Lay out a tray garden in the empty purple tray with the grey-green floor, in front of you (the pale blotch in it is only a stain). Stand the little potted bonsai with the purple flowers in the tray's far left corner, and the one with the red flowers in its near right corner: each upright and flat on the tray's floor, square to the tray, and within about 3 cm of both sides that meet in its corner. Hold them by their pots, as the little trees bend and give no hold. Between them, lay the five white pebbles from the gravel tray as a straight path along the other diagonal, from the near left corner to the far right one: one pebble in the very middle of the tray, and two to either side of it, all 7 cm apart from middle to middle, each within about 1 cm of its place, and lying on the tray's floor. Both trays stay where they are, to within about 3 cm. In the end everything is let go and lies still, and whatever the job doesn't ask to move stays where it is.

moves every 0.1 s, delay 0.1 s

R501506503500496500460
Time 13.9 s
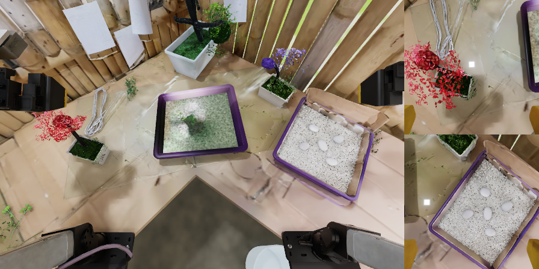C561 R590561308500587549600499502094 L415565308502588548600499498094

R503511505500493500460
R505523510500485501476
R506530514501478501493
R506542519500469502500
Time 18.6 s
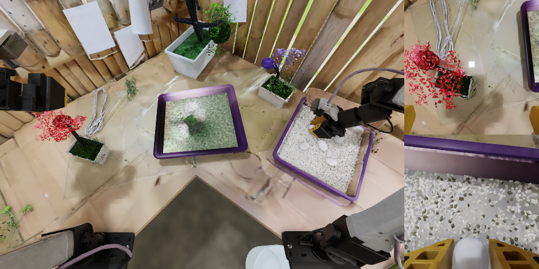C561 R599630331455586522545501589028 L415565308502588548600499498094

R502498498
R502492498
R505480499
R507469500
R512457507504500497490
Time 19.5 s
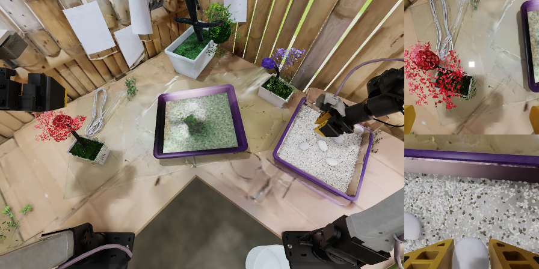C561 R598623327452587513545511588028 L415565308502588548600499498094

R511467511511499496490
R510469511511499496490
R510470510511499496490
R510471510511499496490
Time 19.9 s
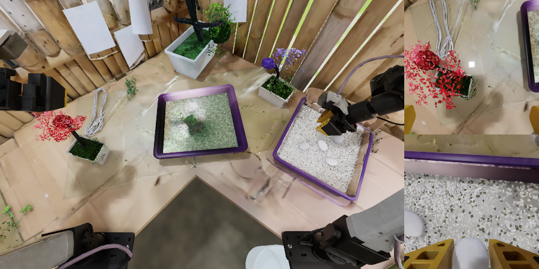C561 R599621328453587513545511588028 L415565308502588548600499498094

R510471510511500496490
R508475509509500496490
R503484506506500498490
R500495502
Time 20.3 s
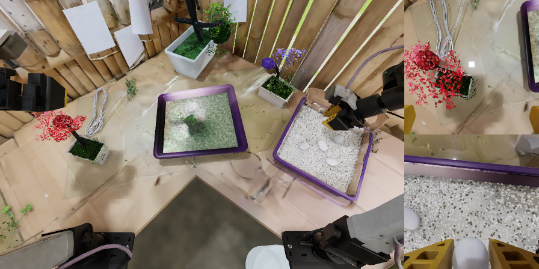C561 R601615330456587521546502589028 L415565308502588548600499498094

hold
hold
hold
hold
hold
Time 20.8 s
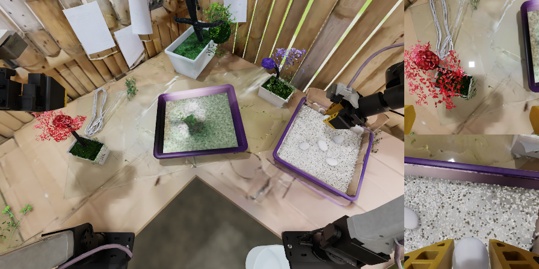C561 R602614330456587522545500589028 L415565308502588548600499498094

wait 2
R499502499
R499502499
R499502499
R492501499
R485500499499501501490
R470497499499504501490
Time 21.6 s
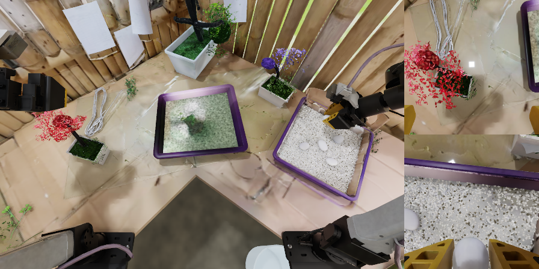C561 R601614330456587522546501589028 L415565308502588548600499498094

R456492502500505501490
R439489502500508502490
R432488501499511503490
R427489499497513504490
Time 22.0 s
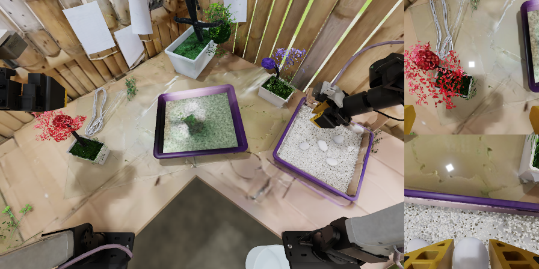C561 R587612331456586526547497588028 L415565308502588548600499498094

R427491499496515504490
R429493499495516503490
R431495498494518502490
R434495499494519501490
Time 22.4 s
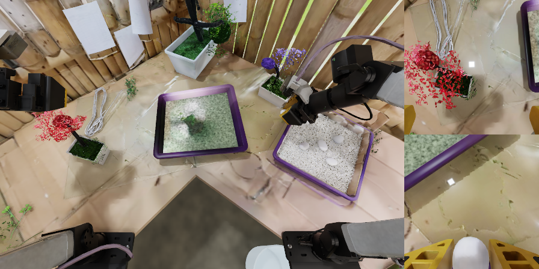C561 R560607331454583531552498585028 L415565308502588548600499498094

R435495500495520500490
R436495502496520500490
R437493504498520499490
R438490509500520499490
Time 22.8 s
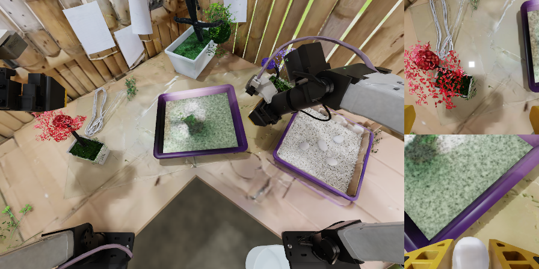C561 R535605328455584532560502580028 L415565308502588548600499498094

R437488515501520499490
R445492516501519499490
R452494515502518499490
R467496514502516499490
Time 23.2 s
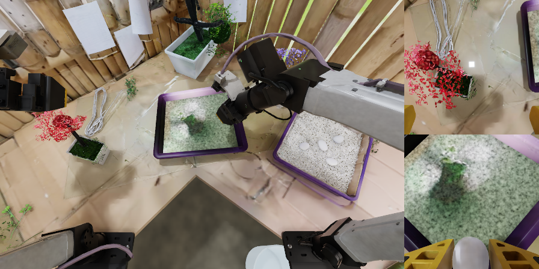C561 R513601328458583536568503573028 L415565308502588548600499498094

R477496514503513499490
R488498513503510498490
R494499511503508498490
R496500509502506498490
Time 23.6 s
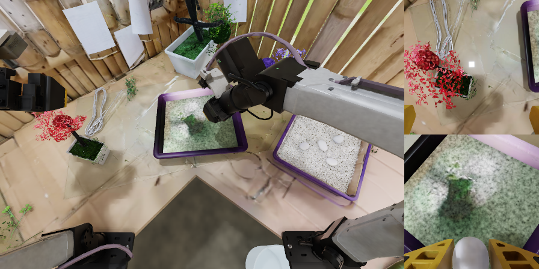C561 R506600329460583539574504567028 L415565308502588548600499498094

R496500509502504498490
R496500508502503498490
R496500508502503497490
R497501505502503498490
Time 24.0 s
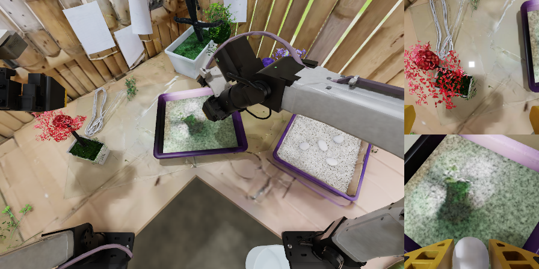C561 R506600330462583541576503565028 L415565308502588548600499498094

R499501503
R500500502
R500500502
hold
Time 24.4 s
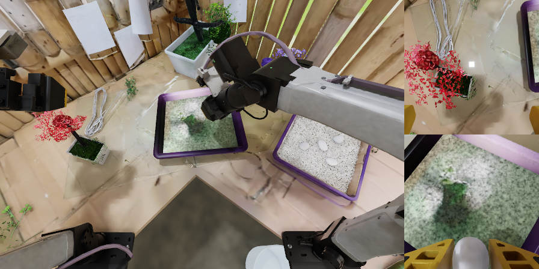C561 R505601331464583542577501563028 L415565308502588548600499498094

hold
hold
hold
hold
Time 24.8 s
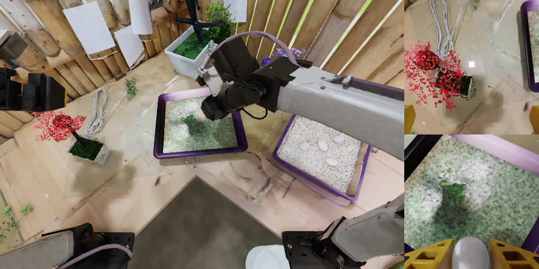C561 R505600331464583543577501563028 L415565308502588548600499498094

R496507502499499499490
R492514505498499498490
R484527511496498497490
R479536515496498497490
R477542517496498497490
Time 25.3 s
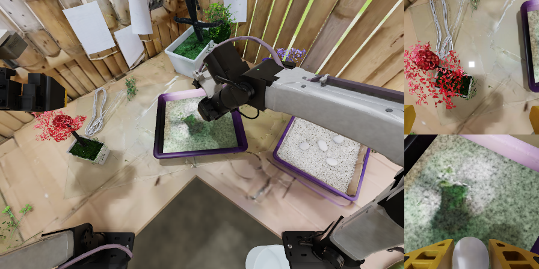C561 R502607334466585540577501564028 L415565308502588548600499498094

R479543515496498496490
R484536512497498498490
R489528510
R494519506
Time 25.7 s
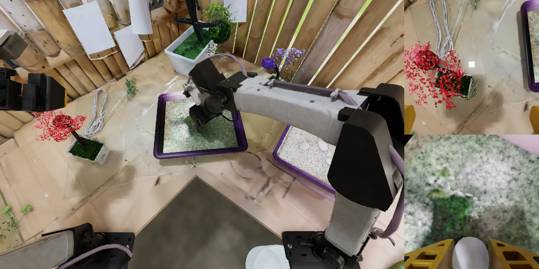C561 R495622339469588536576501565028 L415565308502588548600499498094

R496514503
R499512501
R501515498
R503515496
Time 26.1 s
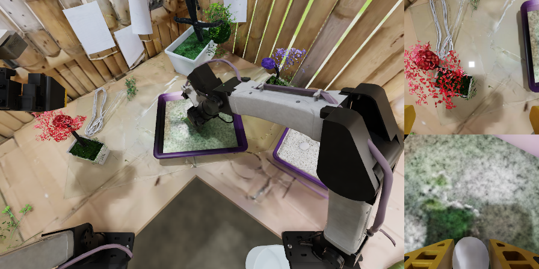C561 R493625341467586538576501565028 L415565308502588548600499498094

R504515494497499498490
R505514492497499497490
R505513492497499498490
R505513493497499498490
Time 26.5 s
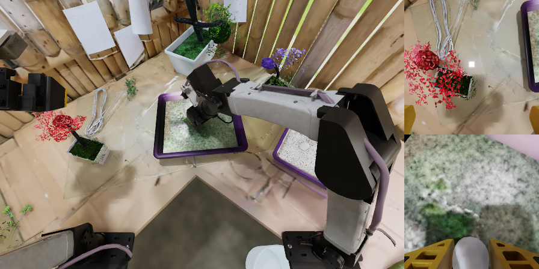C561 R493625342466586538576501565028 L415565308502588548600499498094

R506513492497499497490
R505511493497499498490
R503507495
R502504497
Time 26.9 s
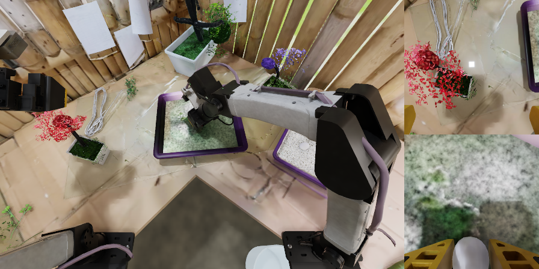C561 R494628341468587537576501565028 L415565308502588548600499498094

R501502498
hold
hold
hold
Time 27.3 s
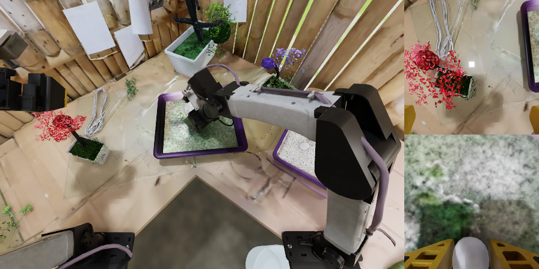C561 R494629340468587536576501565028 L415565308502588548600499498094

hold
R500500500500500500520
R500500500500500500520
R500500500500500500516
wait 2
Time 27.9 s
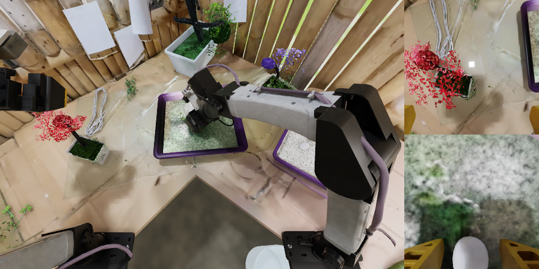C561 R494629340468587536576500565046 L415565308502588548600499498094

hold
R500496500
R500492500500501500500
R500487500500502500500
R498482503
R498472504502504501500
R496462505503506502500
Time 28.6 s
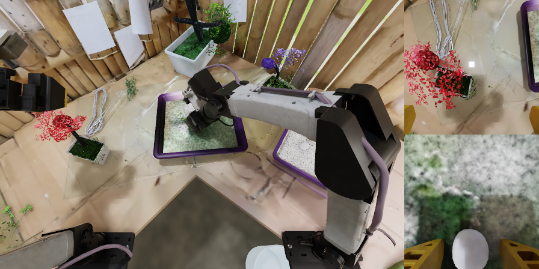C561 R496629339471590534576501565046 L415565308502588548600499498094

R502450504505509504500
R507439503507511505500
R531443498508514505500
R551451495509515505500
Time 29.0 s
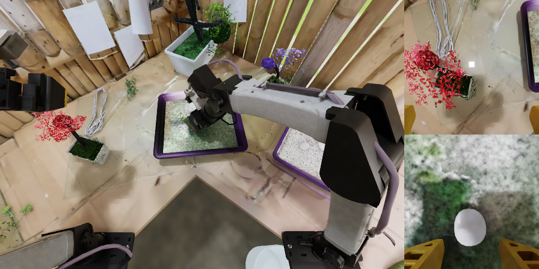C561 R498626336474592531579501562046 L415565308502588548600499498094

R568467490507517504500
R578480491505518502500
R579485490505518501500
R576484488506517501500
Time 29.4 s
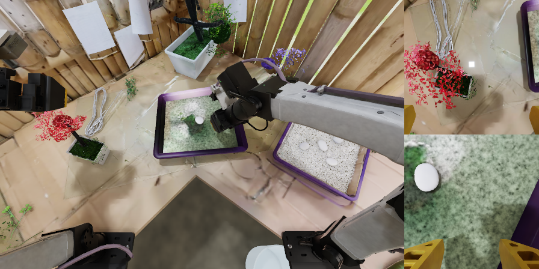C561 R519618330477590537587502549046 L415565308502588548600499498094

R575482488506516502500
R575483488506516501500
R574485487506515501500
R573487486506513501500
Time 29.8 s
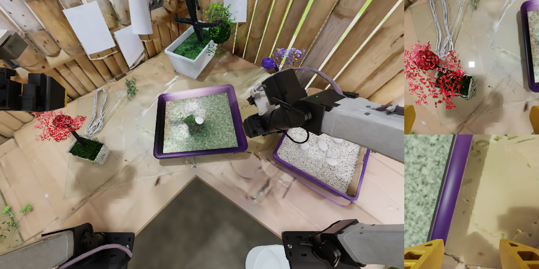C561 R546617324485590542595501532046 L415565308502588548600499498094

R572488485505512501500
R571489484505511501500
R569491482504510501500
R568493480503509500500
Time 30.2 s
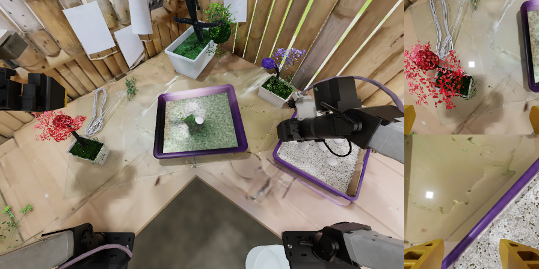C561 R572616319493589546599501514046 L415565308502588548600499498094

R566494480503508500500
R564494481503507500500
R549504488504504500500
R534514495504501500500
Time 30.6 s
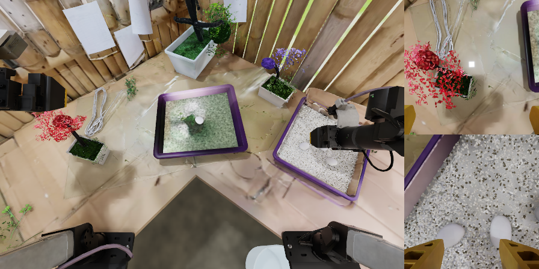C561 R597617312501589546600501497046 L415565308502588548600499498094

R516519501503498500500
R506519503
R501510503
R501502502
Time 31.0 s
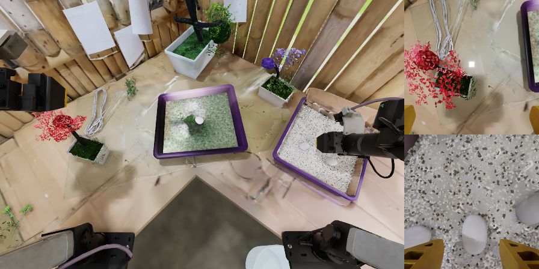C561 R603623311501588547600500497046 L415565308502588548600499498094

R501497502
R502496502
R502496502
R502496502
R502496502
